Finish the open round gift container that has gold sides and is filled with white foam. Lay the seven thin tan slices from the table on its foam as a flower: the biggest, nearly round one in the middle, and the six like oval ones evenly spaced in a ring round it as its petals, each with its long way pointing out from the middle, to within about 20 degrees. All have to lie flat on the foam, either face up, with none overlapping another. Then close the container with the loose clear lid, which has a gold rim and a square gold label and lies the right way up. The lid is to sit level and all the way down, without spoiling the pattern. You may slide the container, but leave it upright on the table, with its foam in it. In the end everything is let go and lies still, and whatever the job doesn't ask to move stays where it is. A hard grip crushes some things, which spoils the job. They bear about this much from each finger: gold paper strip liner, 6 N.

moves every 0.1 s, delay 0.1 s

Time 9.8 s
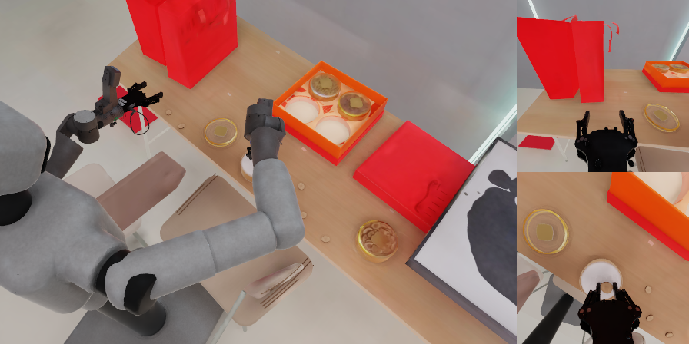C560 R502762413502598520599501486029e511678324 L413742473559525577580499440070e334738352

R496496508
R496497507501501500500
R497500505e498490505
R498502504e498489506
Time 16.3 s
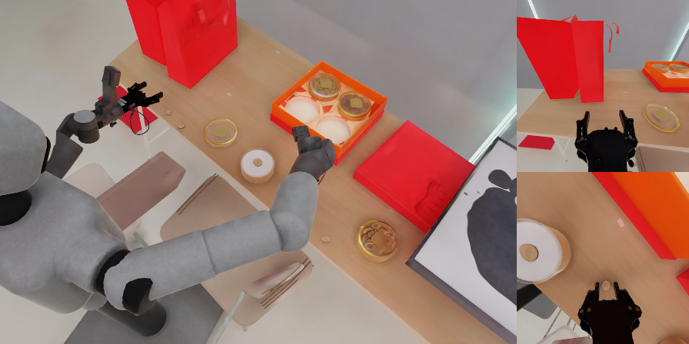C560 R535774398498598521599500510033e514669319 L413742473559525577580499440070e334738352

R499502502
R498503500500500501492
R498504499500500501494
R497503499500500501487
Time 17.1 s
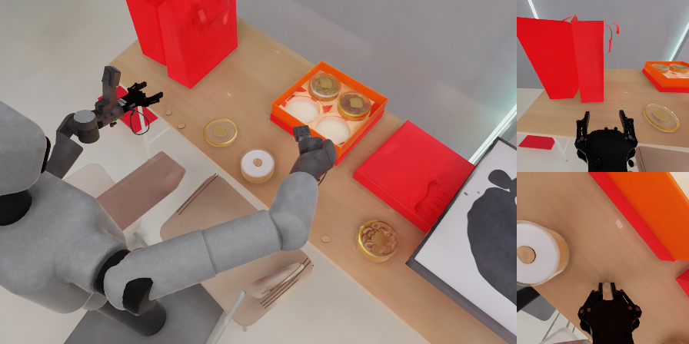C560 R536775399498598522599499510019e514669320 L413742473559525577580499440070e334738352

R497502498499500500495
R495495499499498501505
R493488499499497501500
R484477504500495500500
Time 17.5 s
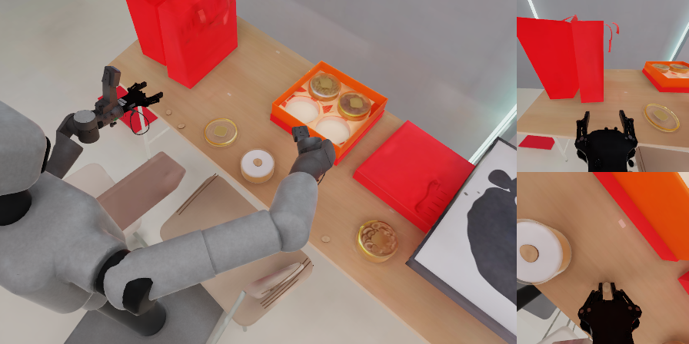C560 R534774398498598521599500512019e514668319 L413742473559525577580499440070e334738352

R475468510501493500500
R468472513501492500500
R468478513501493500500e501494497
R467483512501494500500e500497499
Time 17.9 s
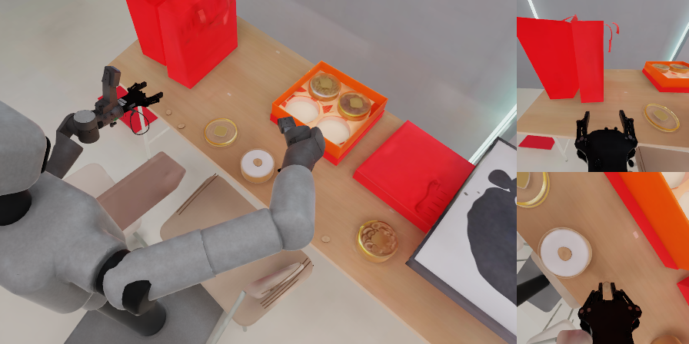C560 R524766400496598520598500521019e514663318 L413742473559525577580499440070e334738352

R478489509502497500500
R479493507501496500500
R478493508500495500500
R475493509500495500500
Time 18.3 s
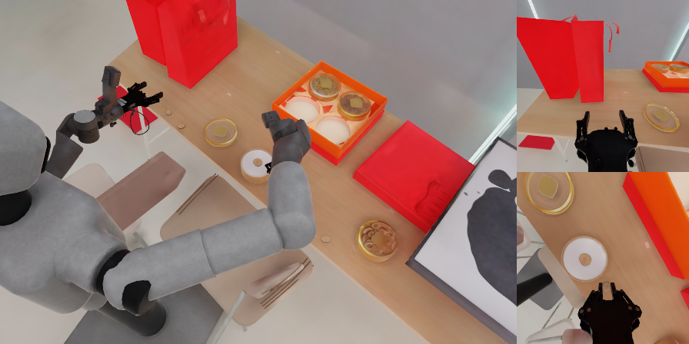C560 R515763403494598520596500527019e514663318 L413742473559525577580499440070e334738352

R480494508501497500500
R488495506
R491498505501498500500
R491500504500497500500
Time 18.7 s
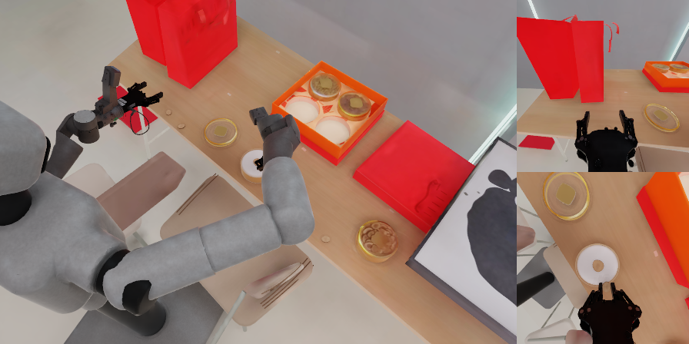C560 R508762405494598520595500531019e513662320 L413742473559525577580499440070e334738352

R490501504500497500500
R492501503500497500500
R493501503
R494501502
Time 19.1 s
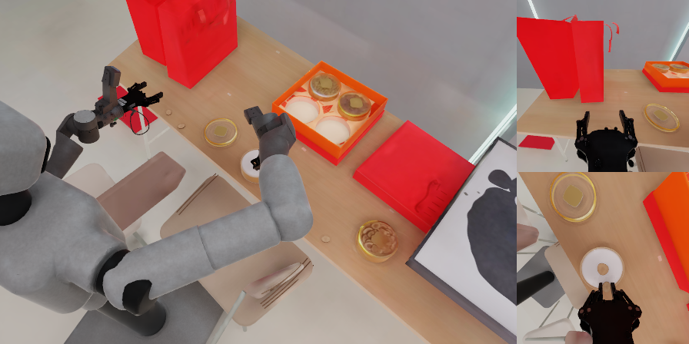C560 R505762406493598520594500534019e513662321 L413742473559525577580499440070e334738352

R495502502500498500500
R496504501500497500500
R498503501
hold
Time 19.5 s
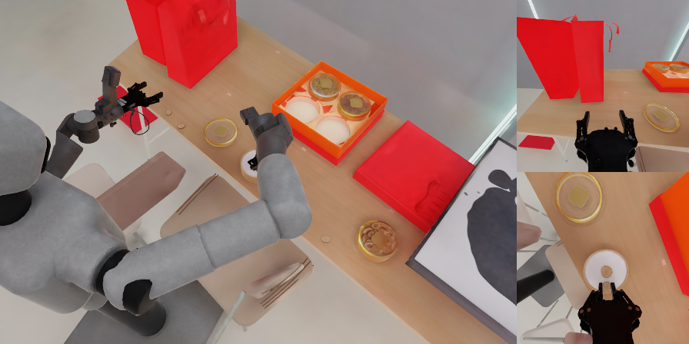C560 R502763407492598520593500537019e512663322 L413742473559525577580499440070e334738352

hold
R501499501
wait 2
R500500500
R500502499
R500502499
R500502499
hold
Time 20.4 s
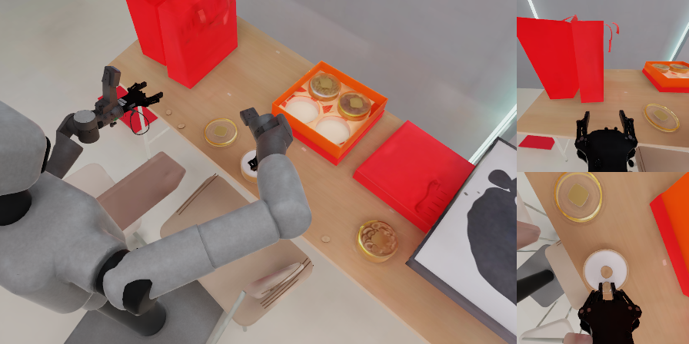C560 R503764407492598520593500537019e512663323 L413742473559525577580499440070e334738352

hold
R500501499500500500514
R500501499500500500510
R500501499500500500506
hold
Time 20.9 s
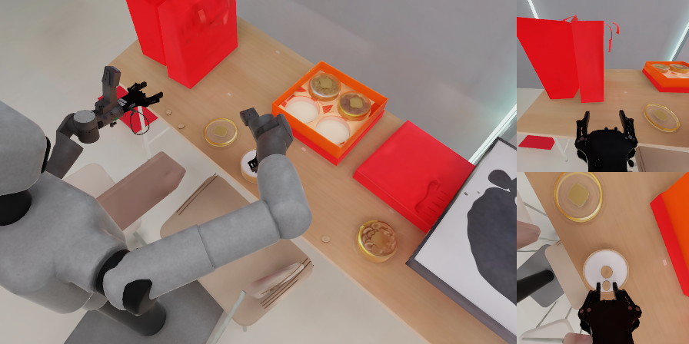C560 R503764407492598520593500537029e512663323 L413742473559525577580499440070e334738352

hold
hold
R503494497500501500500
R506488494500503500500
R516488485501505500505
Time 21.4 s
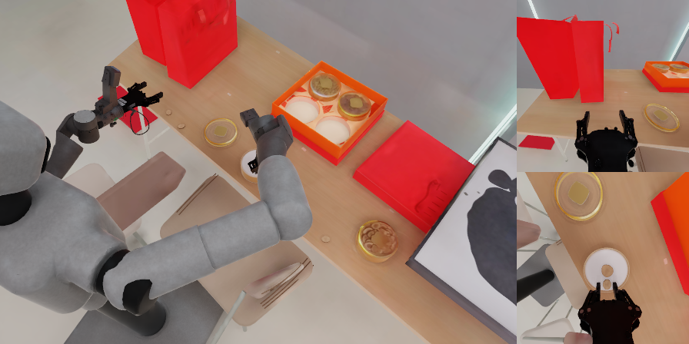C560 R503763405492598519593500536029e513663321 L413742473559525577580499440070e334738352

R522491479501506500505
R517495484500504500500
R516499484500504500506
R520503479500505500506
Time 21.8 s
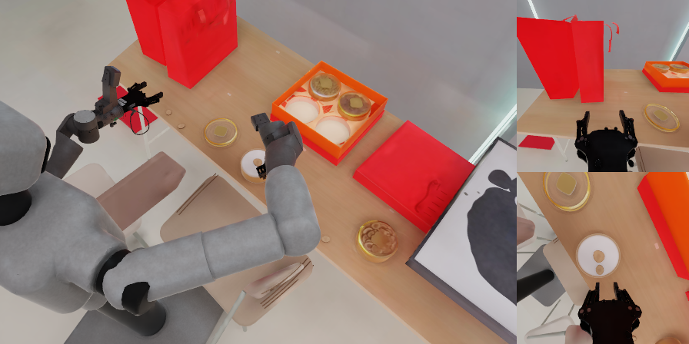C560 R510761399494598520595500531033e516662313 L413742473559525577580499440070e334738352

R522505478500506500500
R520506481500505500507
R518506483501505500506
R517507483500505500500
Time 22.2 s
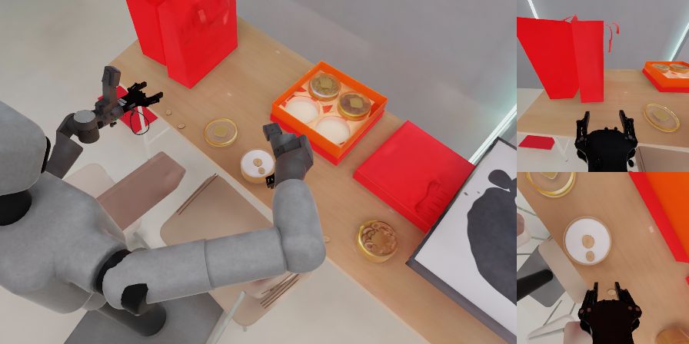C560 R518763391495598521597500524041e518662306 L413742473559525577580499440070e334738352

R510506488
R507506491500502500500
R507506492500502500500
R507507492500503501500
